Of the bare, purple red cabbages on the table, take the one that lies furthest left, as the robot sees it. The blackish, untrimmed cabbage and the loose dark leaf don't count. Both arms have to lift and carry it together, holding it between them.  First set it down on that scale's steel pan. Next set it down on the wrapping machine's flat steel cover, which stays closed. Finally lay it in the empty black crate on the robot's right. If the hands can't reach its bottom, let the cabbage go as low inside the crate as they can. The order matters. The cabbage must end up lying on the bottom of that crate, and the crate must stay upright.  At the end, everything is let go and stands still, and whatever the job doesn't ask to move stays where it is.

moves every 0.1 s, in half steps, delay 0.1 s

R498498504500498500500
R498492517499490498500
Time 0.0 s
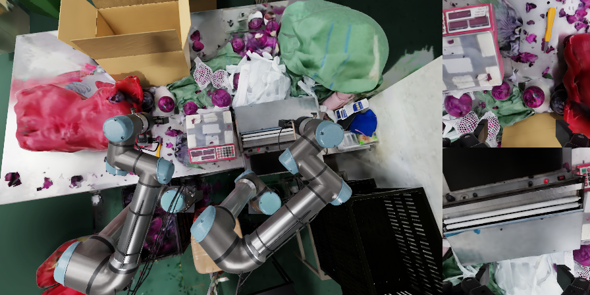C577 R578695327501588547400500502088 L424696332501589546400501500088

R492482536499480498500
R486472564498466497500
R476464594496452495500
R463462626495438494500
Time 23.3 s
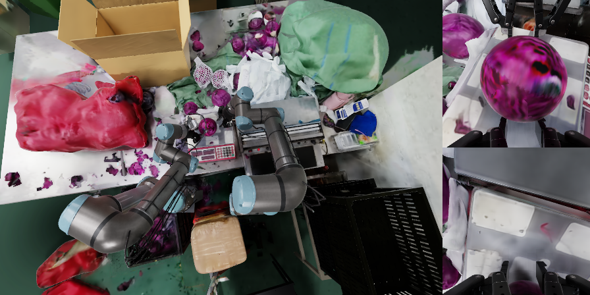C577 R495762350460591487540505408040 L465762336540588526546506411040

R501504502 L497504500
R500504500
hold
hold
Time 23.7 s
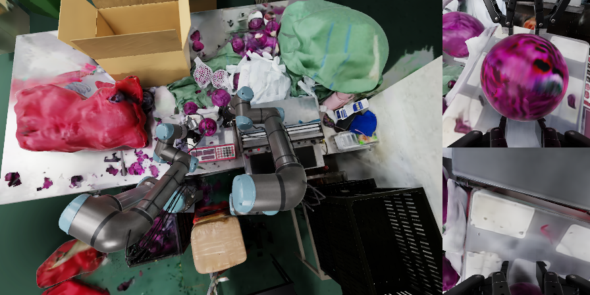C577 R495763350460590486540504408040 L465763336539588526546506411040

R499500498 L499500498
R498498497 L498500497
R496500495 L496500495
R495500494 L496500495
R492498493 L495500494
R492498493 L495500494
R492498493 L494500495
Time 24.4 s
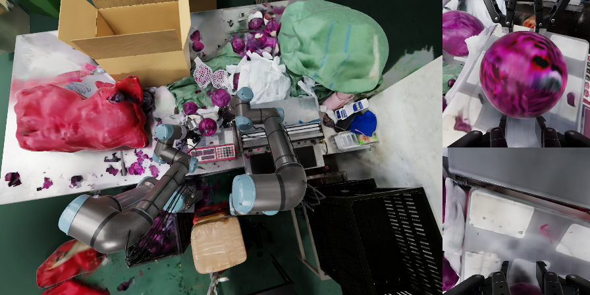C577 R494763349460590486540504408040 L464763335539588526546506411040

R492498493 L494500495
R495498494 L496500495
R496496495 L498500497
R498496497
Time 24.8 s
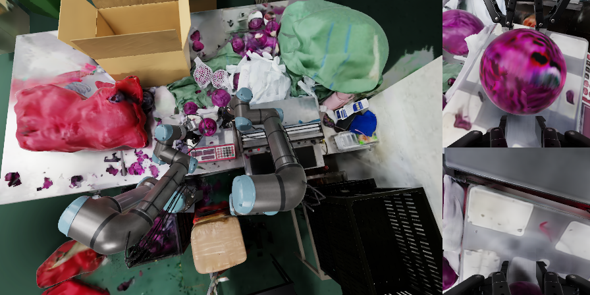C577 R494764349460591486540504408040 L464763335539588526546506411040

R498496497
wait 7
R493502498 L508500504
R486502495 L513500507
R485502494 L516500508
R482502493 L518498511
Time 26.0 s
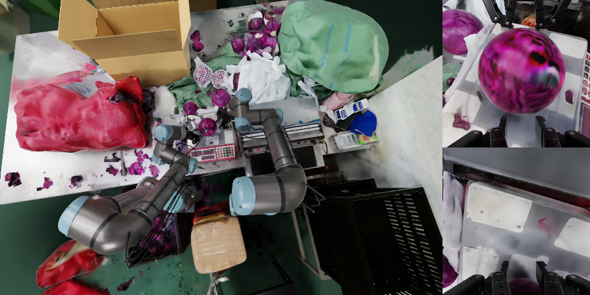C577 R493763348460590487540504408040 L464763335539588526546506411040

R482502493 L520498510
R486500495 L516498508
R490498497 L512496506
R494494499 L506492505
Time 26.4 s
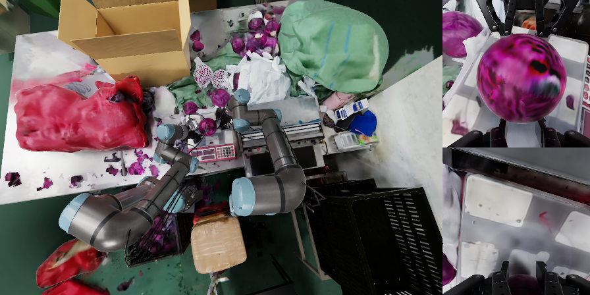C577 R491763347460590486540504408040 L466763336539588526546506411040

R497488500 L504488505
R498478501 L502478503
R498468501 L501468502
R498462501 L501460502
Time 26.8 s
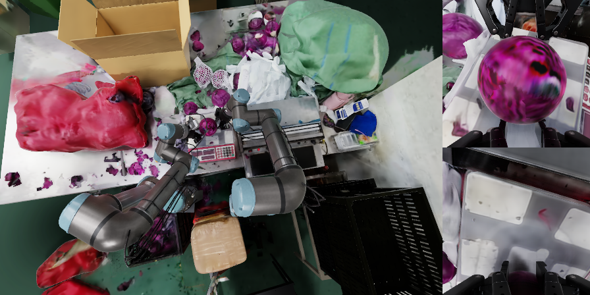C577 R490762347460590486540504408040 L467762336539588526546505411040

R498456501 L502454503
R498466501 L502462503
R498474501 L502472503
R498484501 L502482503
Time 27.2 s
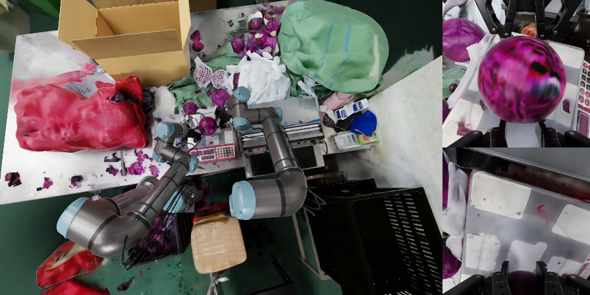C577 R490757347460590486540504408040 L467758336539588525546505411040

R500492500 L502488503
R500494500 L502492503
R500496500 L502494503
R500498500 L502496503
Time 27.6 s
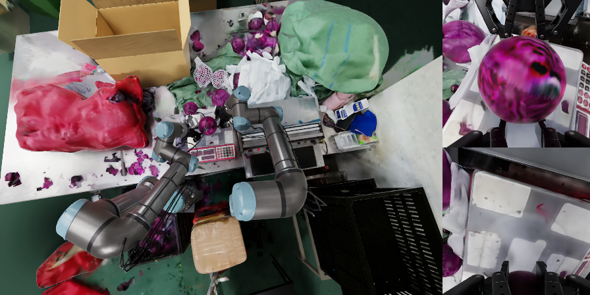C577 R490756347460591487540504408040 L467757336539588525546505411040

L502496503
L502498503
L502498503
L501498502
L502498503
L502498503
L502498503
L502498503
L502498503
R507492502501502502500 L509490506502504499500
R517484502501506502500 L517482509500506497500
R525478503500510503500 L524476512500510497500
R531474501500512503500 L531474514500512497500
R537476502500514503500 L535474516500514497500
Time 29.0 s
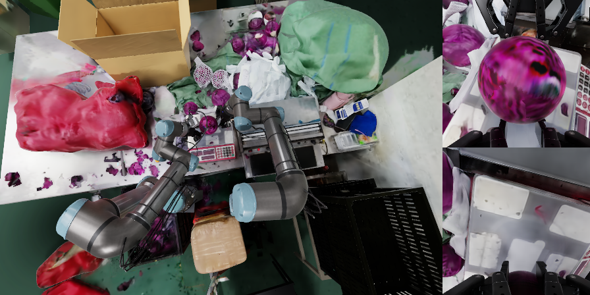C577 R492754347459590488537505407040 L468755337540588525543505410040

R538478501500516503500 L538476516502516496500
R541480501500518503500 L541480517502518499500
R542482503498518501500 L542482518502518499500
R542484503498518501500 L542484518502518499500
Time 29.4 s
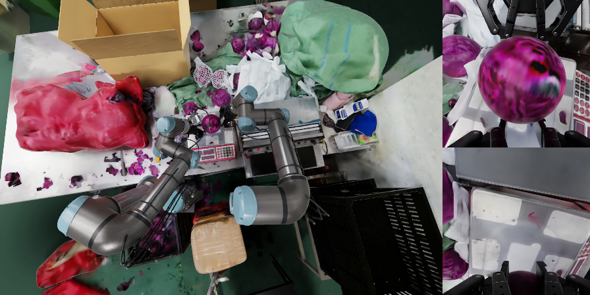C577 R497752347457590491531505405040 L473752339543588522537505407040

R544486502498518501500 L543486520502518499500
R545486503498518501500 L545486519500520497500
R545488503500518503500 L546488520500520497500
R547488502500520503500 L547488519500520497500
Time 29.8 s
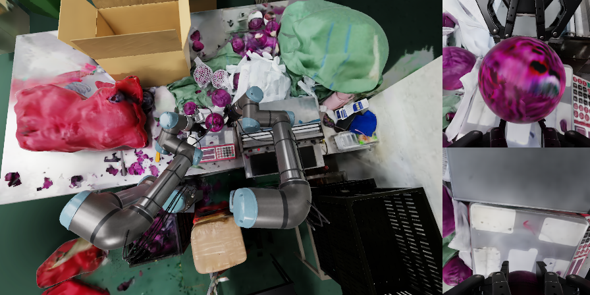C577 R502750348457590493525504403040 L477751341544587520531505405040

R544488502501518502500 L545488519502518499500
R544488502501518502500 L545488519502518499500
R542486503501518502500 L545488519500518500500
R542486503500518500500 L545486519500520500500
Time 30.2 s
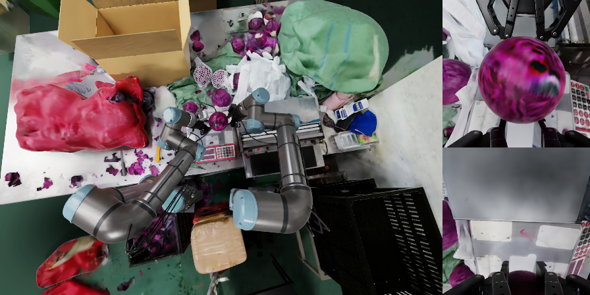C577 R507749348456590496517504402040 L482749343546587516524505403040

R545486503500518500500 L547486519500520500500
R545486503498518501500 L547486519500520497500
R545486503498518501500 L547486519500520497500
R541486501500518503500 L543486517500518497500
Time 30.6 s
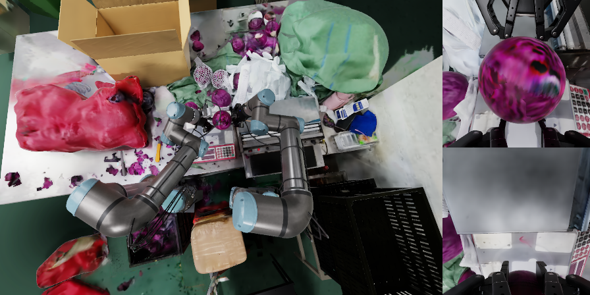C577 R513747348456590500510504401040 L487748345547587512516505401040

R540486502501518502500 L543486517500518497500
R540486502501518502500 L545486516500518500500
R542486503501518502500 L546488518500518500500
R542486503501518502500 L546486518500518500500
